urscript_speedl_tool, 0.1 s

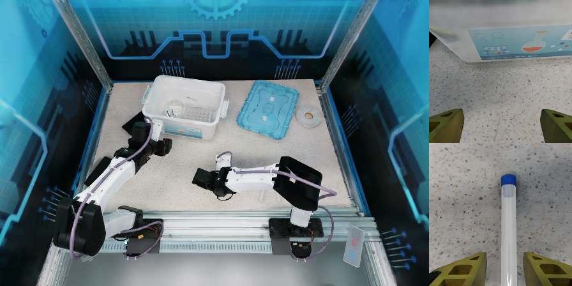R 27 923 367, 5 82 56, 100 0 -9, 26. L -225 827 485, 16 71 68, 97 0 -23, 58. Camera 959, 0 87 50, 100 0 0

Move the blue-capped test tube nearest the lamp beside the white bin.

speedl(in_tool([-0.006, 0.028, 0.034, -0.13, -0.06, -0.02]), a=5) # right
rq_move(183) # right
speedl(in_tool([0.000, 0.000, 0.000, 0.00, 0.00, 0.00]), a=5) # left
rq_move(97) # left
